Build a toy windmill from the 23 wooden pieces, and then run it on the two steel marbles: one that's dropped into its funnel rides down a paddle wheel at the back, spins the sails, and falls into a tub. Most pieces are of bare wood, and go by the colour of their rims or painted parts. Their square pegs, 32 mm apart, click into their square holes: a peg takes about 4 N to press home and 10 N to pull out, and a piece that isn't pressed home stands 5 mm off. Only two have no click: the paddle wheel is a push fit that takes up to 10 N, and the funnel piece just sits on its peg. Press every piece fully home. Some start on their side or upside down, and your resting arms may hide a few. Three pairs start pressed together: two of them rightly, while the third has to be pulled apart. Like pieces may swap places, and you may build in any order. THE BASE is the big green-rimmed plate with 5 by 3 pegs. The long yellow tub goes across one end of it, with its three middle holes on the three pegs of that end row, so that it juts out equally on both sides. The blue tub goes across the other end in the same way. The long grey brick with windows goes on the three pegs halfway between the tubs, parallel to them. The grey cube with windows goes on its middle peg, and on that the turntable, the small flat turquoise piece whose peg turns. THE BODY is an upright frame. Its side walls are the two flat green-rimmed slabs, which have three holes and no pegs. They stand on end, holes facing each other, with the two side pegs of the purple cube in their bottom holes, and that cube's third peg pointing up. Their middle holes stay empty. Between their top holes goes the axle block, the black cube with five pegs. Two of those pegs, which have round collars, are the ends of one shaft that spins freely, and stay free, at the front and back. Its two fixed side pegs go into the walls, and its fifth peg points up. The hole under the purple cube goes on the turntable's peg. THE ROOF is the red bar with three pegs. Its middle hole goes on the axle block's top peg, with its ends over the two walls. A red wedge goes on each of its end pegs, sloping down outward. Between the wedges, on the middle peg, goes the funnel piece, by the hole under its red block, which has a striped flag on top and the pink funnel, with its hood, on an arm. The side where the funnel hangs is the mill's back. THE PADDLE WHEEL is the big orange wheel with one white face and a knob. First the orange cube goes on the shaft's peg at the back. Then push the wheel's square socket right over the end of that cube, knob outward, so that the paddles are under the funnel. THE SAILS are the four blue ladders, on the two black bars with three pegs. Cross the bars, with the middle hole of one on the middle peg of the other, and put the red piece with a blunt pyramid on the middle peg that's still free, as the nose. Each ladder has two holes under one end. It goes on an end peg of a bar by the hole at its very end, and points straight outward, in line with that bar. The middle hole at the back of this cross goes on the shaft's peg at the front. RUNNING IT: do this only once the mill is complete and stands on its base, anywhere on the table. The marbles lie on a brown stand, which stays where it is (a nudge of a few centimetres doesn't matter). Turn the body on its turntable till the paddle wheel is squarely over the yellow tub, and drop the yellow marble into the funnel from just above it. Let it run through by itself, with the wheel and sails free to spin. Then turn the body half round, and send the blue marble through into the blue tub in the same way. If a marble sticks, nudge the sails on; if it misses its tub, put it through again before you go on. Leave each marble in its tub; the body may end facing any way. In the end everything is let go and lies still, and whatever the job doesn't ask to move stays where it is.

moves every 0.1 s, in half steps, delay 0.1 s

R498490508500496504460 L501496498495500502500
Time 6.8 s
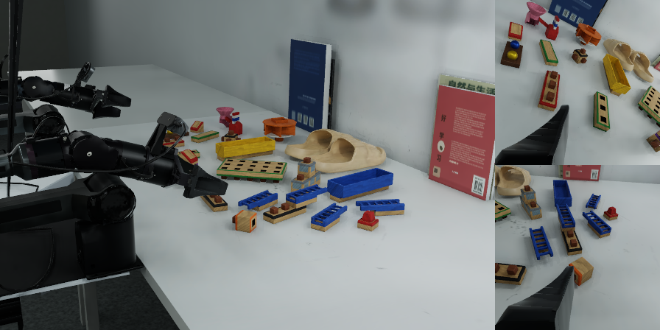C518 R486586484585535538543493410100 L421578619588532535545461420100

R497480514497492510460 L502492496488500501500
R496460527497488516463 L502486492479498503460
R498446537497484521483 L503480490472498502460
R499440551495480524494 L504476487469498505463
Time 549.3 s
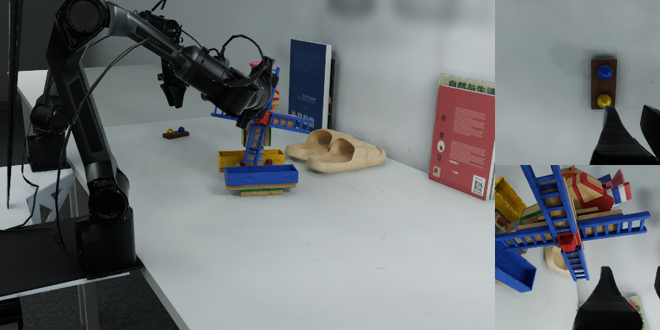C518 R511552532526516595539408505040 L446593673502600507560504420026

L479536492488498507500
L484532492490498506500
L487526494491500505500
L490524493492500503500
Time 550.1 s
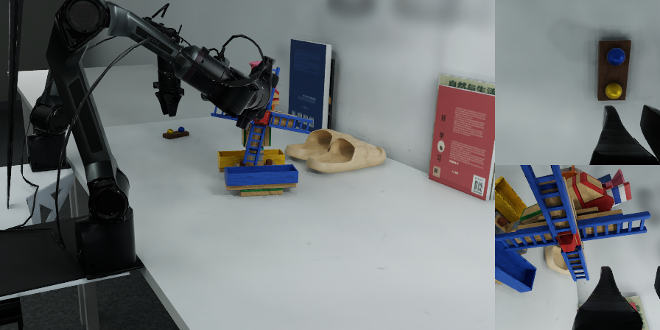C518 R511552532526516595539408505040 L442599671497600502560503420026

L496518496495498502500
L499512497
L499512497
L501510498
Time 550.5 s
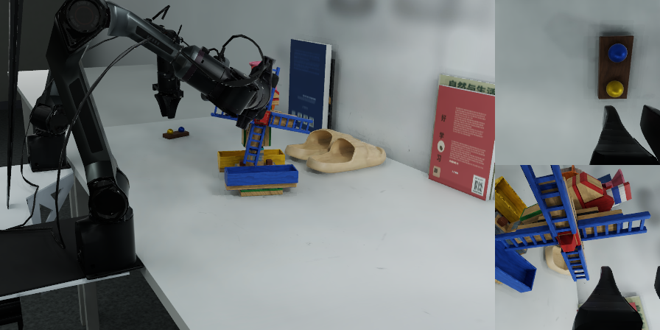C518 R511552532526516595539408505040 L442599671496600501560503420026

L501510498
L500508500
L500506500
hold
hold
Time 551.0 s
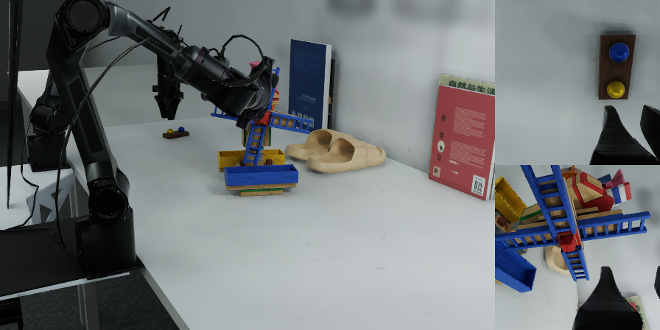C518 R511552532526516595539408505040 L442601671496600500560502420026

hold
hold
L500518500
L500534500
L500540500
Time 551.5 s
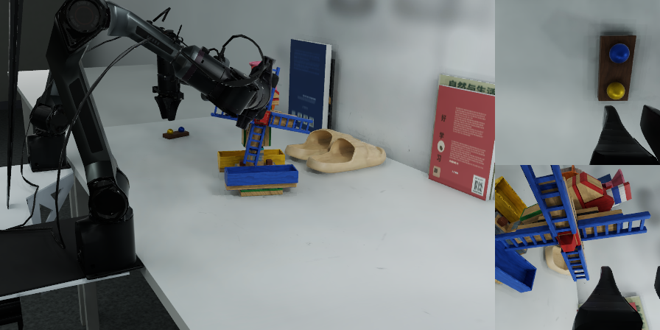C518 R511552532526516595539408505040 L442602671496600500560502420026

L500536500
L502528501
L503524499
L501518498
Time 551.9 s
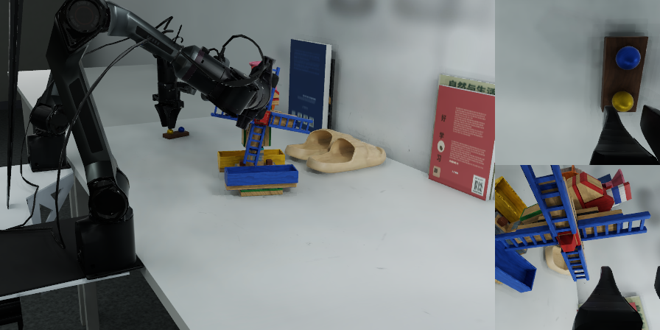C518 R511552532526516595539408505040 L442608671496600500561502420026

L501518498
L501516498
L501514498
L501512498
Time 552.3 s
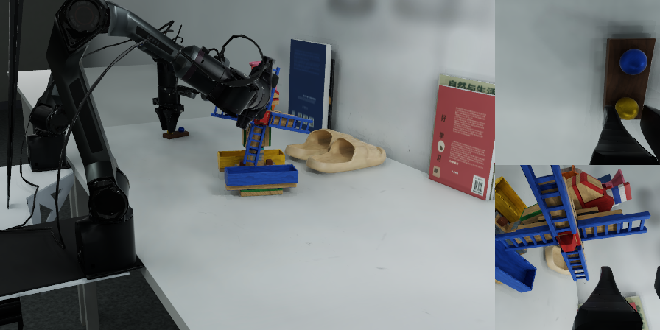C518 R511552532526516595539408505040 L442611671496600500561502421026

L501512498
L501508498
L499504497
hold
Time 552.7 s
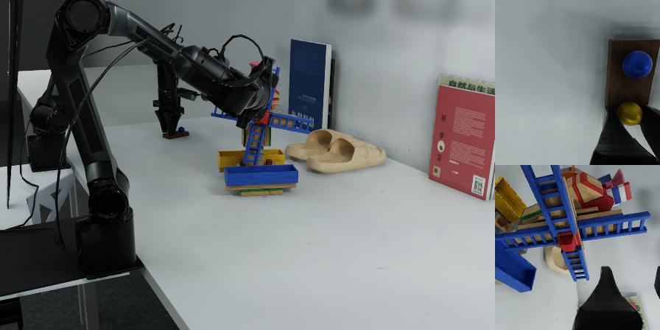C518 R511552532526516595539408505040 L442612671496600500561502421026

hold
L501500498499500497473
L501500498499500497473
L501500498500502500481
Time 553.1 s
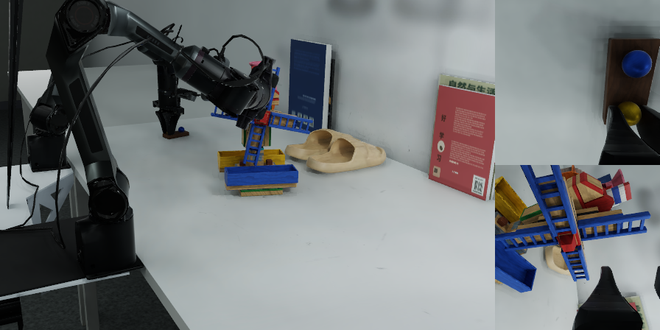C518 R511552532526516595539408505040 L442612671496600499561502421019

L501500498500502500481
L501500498500500500481
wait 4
L500482500
L501464498
L519446480503506495490
L539430466506510487490
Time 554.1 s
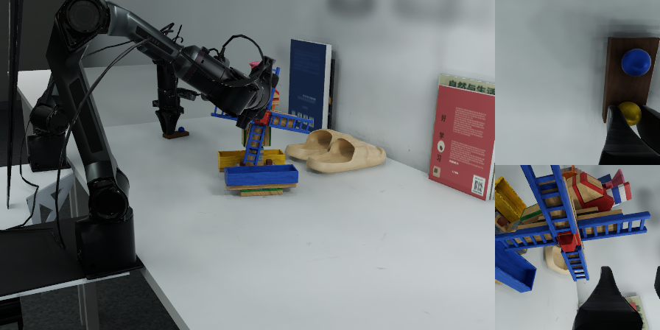C518 R511552532526516595539408505040 L442610670497600499561501420019

L564416442510516480490
L576410422509520478490
L578410409508522475490
L575414403506522474490
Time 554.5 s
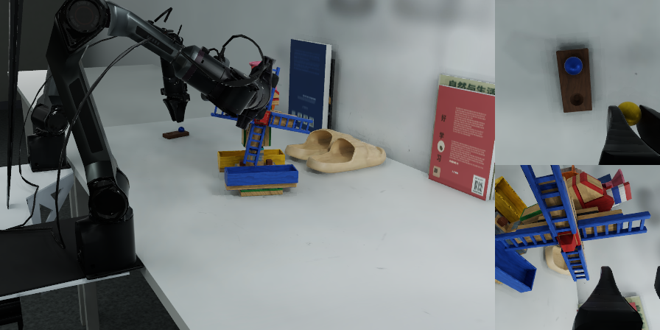C518 R511552532526516595539408505040 L452599662507600504553500415019

L575414401506522474490
L576414404509522473490
L580412406510522471490
L583406409511522470490
